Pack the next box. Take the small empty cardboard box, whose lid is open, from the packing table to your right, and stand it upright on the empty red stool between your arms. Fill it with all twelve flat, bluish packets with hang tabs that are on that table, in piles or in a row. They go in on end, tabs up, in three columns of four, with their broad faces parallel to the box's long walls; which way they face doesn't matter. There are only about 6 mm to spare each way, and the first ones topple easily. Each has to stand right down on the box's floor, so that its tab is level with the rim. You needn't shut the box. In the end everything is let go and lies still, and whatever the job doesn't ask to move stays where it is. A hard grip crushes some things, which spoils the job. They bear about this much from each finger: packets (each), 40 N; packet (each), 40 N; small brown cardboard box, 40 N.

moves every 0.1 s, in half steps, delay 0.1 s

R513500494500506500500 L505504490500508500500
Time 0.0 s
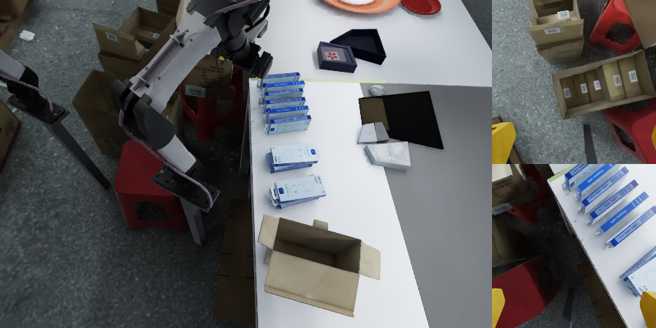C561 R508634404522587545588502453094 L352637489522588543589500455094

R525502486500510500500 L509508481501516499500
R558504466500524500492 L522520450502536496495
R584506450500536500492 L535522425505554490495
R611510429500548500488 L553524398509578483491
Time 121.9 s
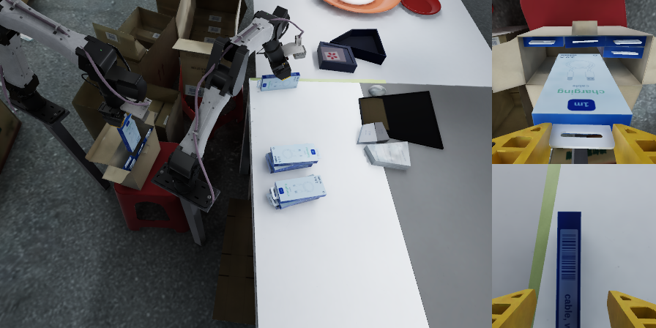C561 R551694462548587509520500402049 L413696397494600501475499403040

R491550490493498507500 L493528504
R493548493494498505500 L493524504
R496538498498498504500 L494516503
R500530503500498503500 L496508501
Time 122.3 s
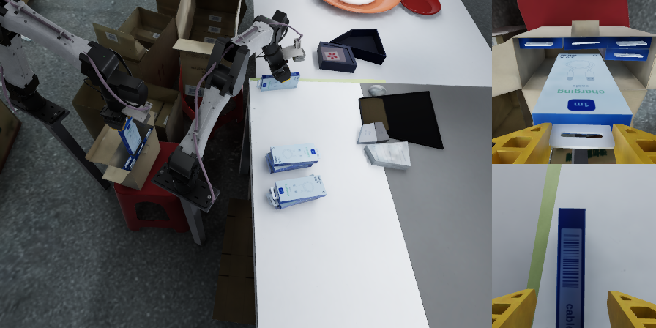C561 R551698462549587510520500402049 L413700397494600501475499403040

R497526500 L497504503
R495526494 L497502503
R493526493497498506500 L497504503
R493526493497498506500 L497504503
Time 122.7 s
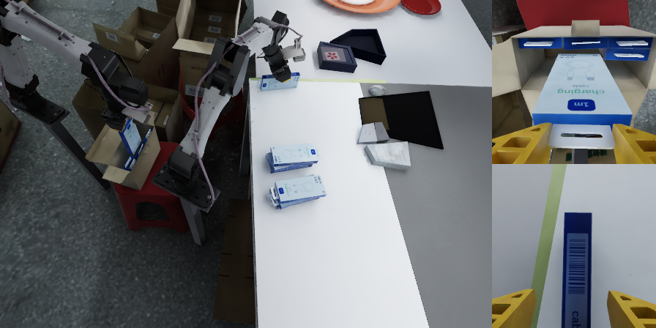C561 R552698463550586512521502402049 L413700397494600501475499403040

R492526491494498505500
R492520491495500507500
R493518493497500506500
R495516494
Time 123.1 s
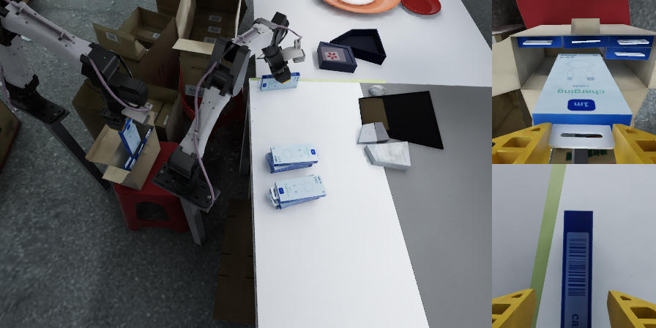C561 R552699463549586512521501402049 L412701397493600501475499403040

R495514494
R496508498
R496504498
hold
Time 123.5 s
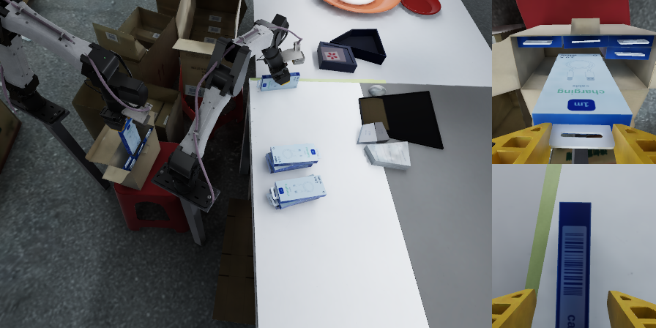C561 R551701463548587511521501402049 L412701397493600501475499403040

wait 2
R500500500500500500495 L500506500
R500500500500500500495 L500512500
R500500500500500500490 L496530501
R500500500500500500490 L494546503
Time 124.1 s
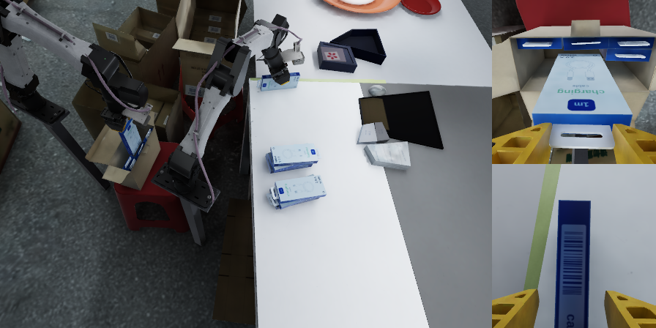C561 R551701462548587511521500402045 L412701397494600501475499403040

R500500500500500500490 L490560504500498503500
R500500500500500500490 L489566502
R500488500500500500490 L489566499
R500476500500500500490 L489568497
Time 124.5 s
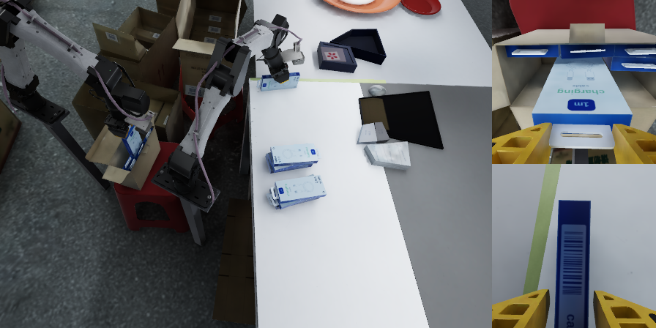C561 R551701462547587510521500402027 L412712397495600501475499403040

R489440502501500499490 L492566497499498501500
R483404508506500497490 L492566497
R445382505513504499492 L494560497494498500500
R411372500517508501494 L500554497489498497500
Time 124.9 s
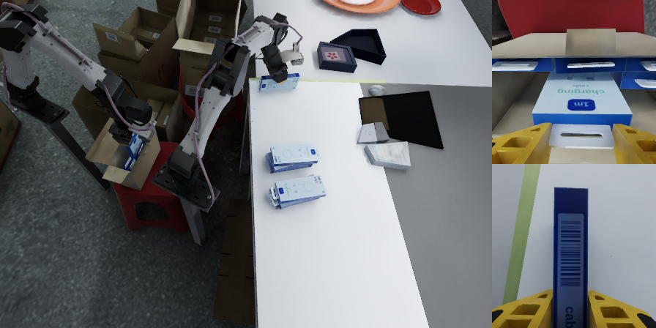C561 R548699458543590503521493402019 L412724398496600500475499403040

R373370483518510511495 L502546496485498495500
R361372470522514515495 L504542496482498495500
R365396447523522525505 L503532497486498497500
R369424427520526533500 L500524497489500499500
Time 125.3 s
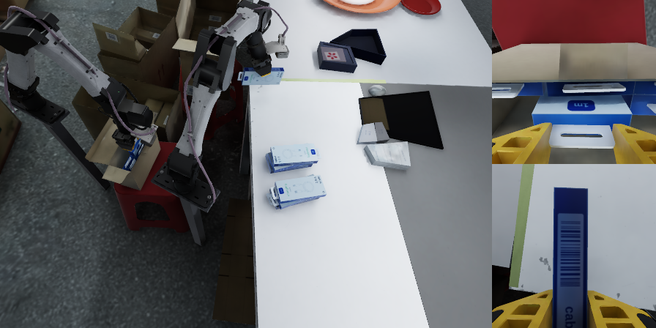C561 R528687452535594502519495402018 L412732397501600495475496403040

R369450416516530542500 L499510496493500501500
R367462413515530546500 L499504496
R364466413516530547500
R364466413518530549500
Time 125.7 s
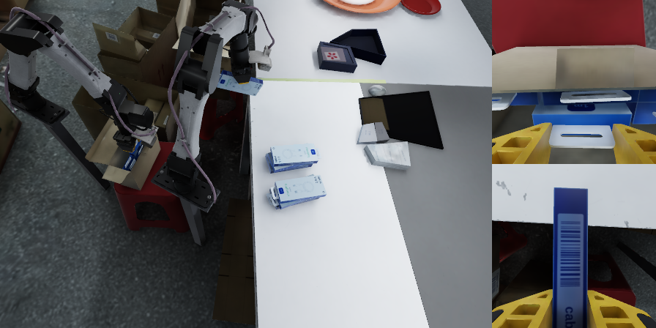C561 R508684436514599498506497400018 L412734397501600493475494403040

R362468414516530550500
R362470414515528552500
R373474423513526547500 L501500499496500501514
R386474434514524545500 L500500497497500500506
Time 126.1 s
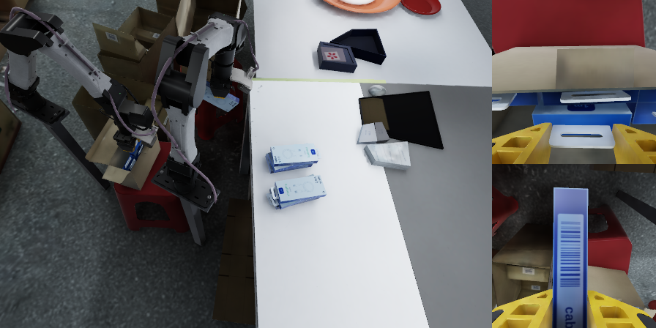C561 R488683418489599499492498400018 L412734397501600492475493403042

R414474459513518535500 L500486497
R436476477512514525500 L501472499
R461478493511508515500 L500430506496490498500
R475480499510504508500 L505390509490480492500
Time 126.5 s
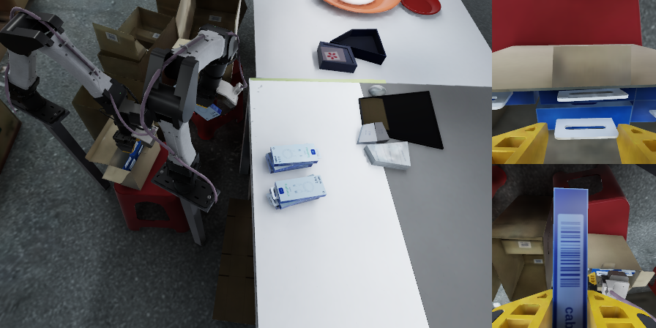C561 R476683410472596502484497401018 L411734397498600491475491403046

R486478505511502503500 L515340516480454478507
R488478505510502502500 L513316523473432470507
R490480504510502502500 L494312529467418473510
R490480504510500502500 L487318531463412477507
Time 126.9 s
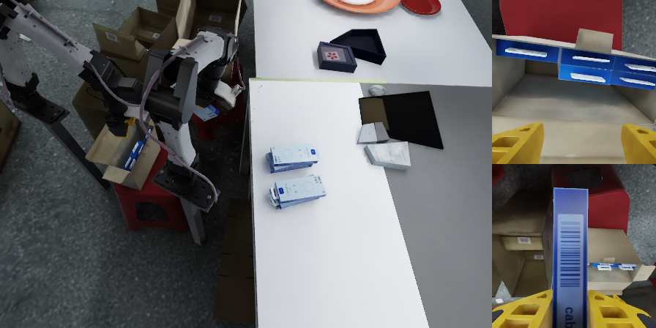C561 R475683410470595502482497402018 L411711401510598483496483402054

R493484504508500500500 L494324529460408480510
R494490503 L506326530457404480507
R497496503 L553340528453398478510
L601344527452392471508
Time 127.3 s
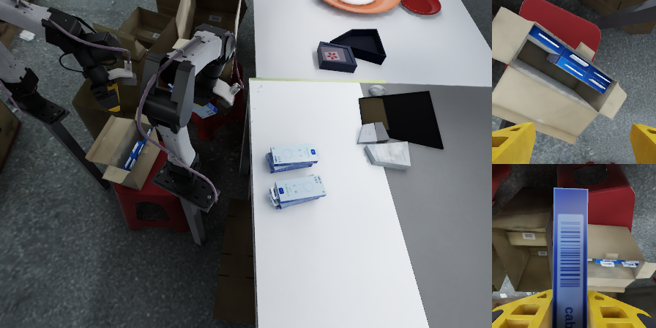C561 R474680410470595506482501402018 L410686407530592474537464415067

L638374526452394474510
L653400525453398478507
L647430525457408485507
L630444527462416488505
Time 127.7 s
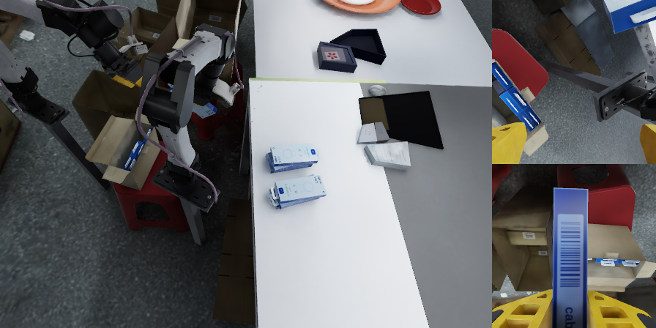C561 R474680410470595506482501402018 L432668411557579476563440452079

L594450523472434490500
L569450519481448491500
L539460513489466491500
L525464507495480491500
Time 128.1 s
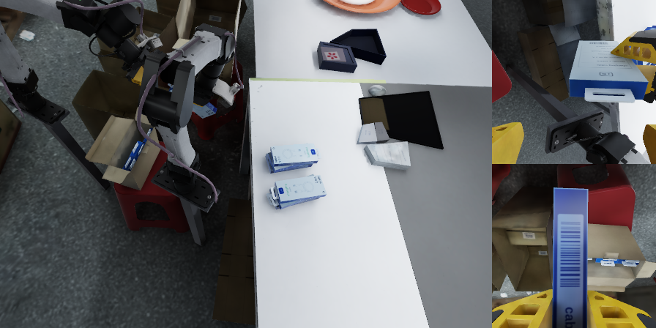C561 R474680410470595506482501402018 L446665414564575483573434480082

L514468501499488493500
L513470499502492493500
L513470499503494492500
L513470499503496492500
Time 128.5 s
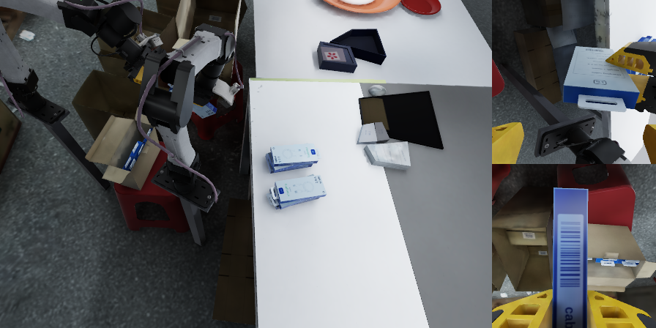C561 R474680410470595506482501402018 L447664415565574486573433488082

L510474499503498494500
L506482497
L501492499
L497504500
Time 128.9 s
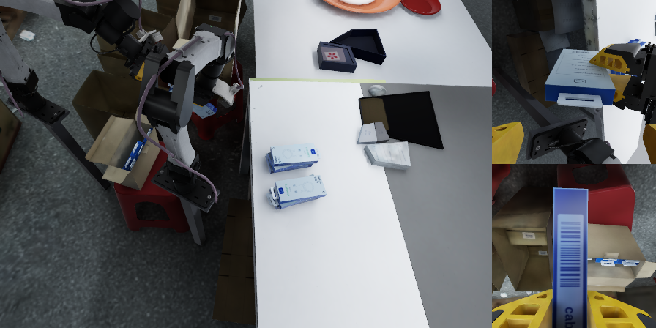C561 R474680410470595506482501402018 L449660415568572488571430488082

L497504500
L497504500
L497504500
hold
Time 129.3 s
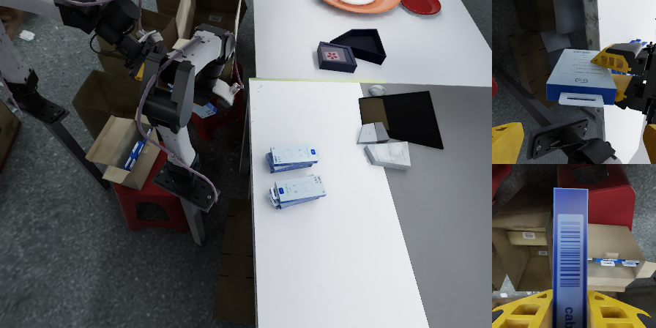C561 R474680410470595506482501402018 L449661415568572488571431488082

hold
L509524498501502501500
L517548495503504506500
L530554491504508502500
L535550487509512498500
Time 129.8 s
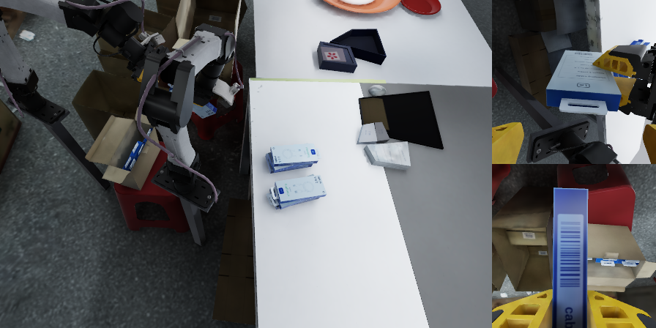C561 R474680410470595506482501402018 L451664415567573488572432487082

L527528489507510493500
L516516491506508495500
L506512495503504497500
L500512497
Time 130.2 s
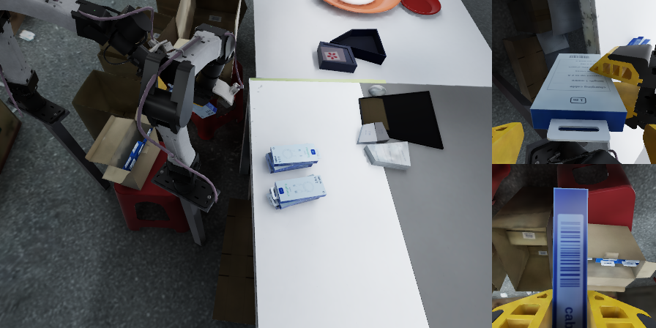C561 R474680410470595506482501402018 L456667413569571487569430483082

L499514499
L499514499
L499514499
L499514499
L496516498503502503495
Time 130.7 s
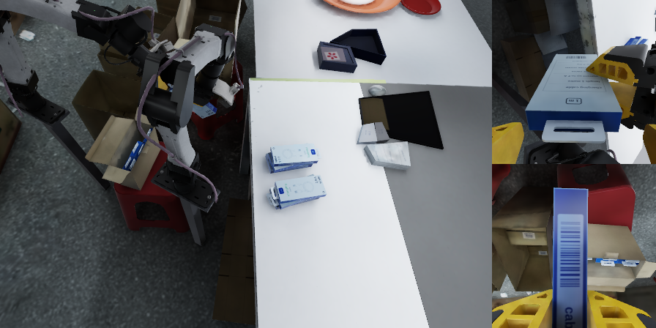C561 R474680410470595506482501402018 L457667413570570487568429483082

L494516500503502503495
L496512501501502501490
L497506500501500501490
L500502500500500500490
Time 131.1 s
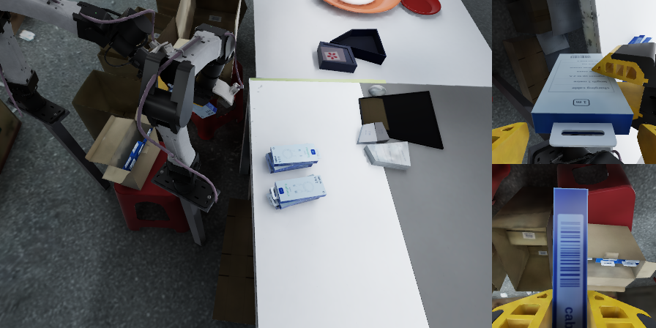C561 R474680410470595506482501402018 L456669413569571487569430482072

L500500500500500500490
L500500500500500500490
L500500500500500500490
L500500500500500500490
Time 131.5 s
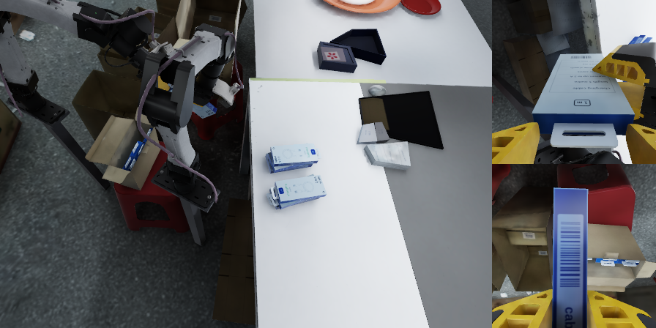C561 R474680410470595506482501402018 L456669413569571487569430481057

L500500500500500500490
L500500500500500500490
L500500500500500500490
L500500500500500500490
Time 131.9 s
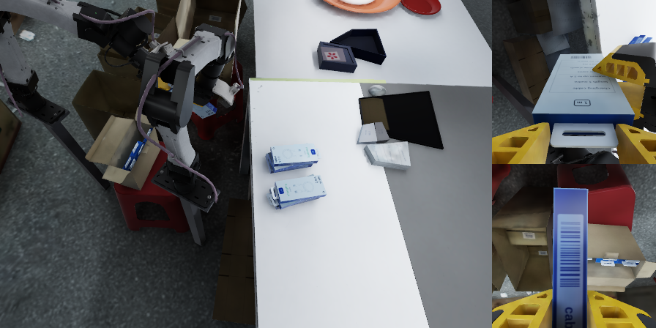C561 R474680410470595506482501402018 L456669413569571487569430481042

L499500501499500501493
L499500501499500501495
L499500501500500500495
L499500501500500500505
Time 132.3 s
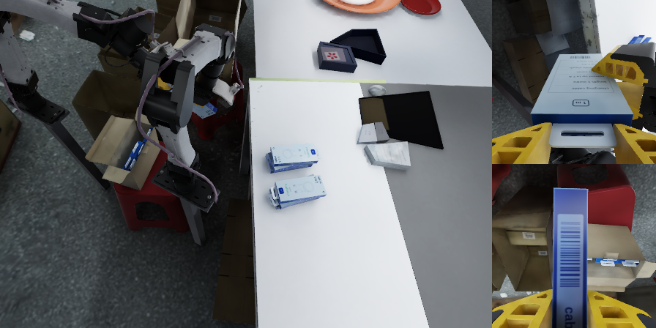C561 R474680410470595506482501402018 L456669413569571487568429481040

hold
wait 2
R500500500500500500540
R500500500500500500540
R501500499500500500522
